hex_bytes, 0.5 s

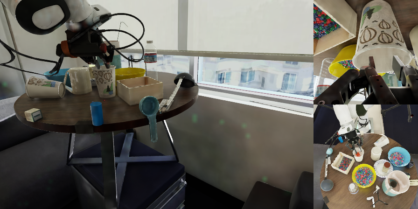R -206 115 705, 5 79 61, -100 0 8, 34. Camera 234, -1 36 93, 100 3 0

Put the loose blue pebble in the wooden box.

7608794CD92D9AD9A79C1
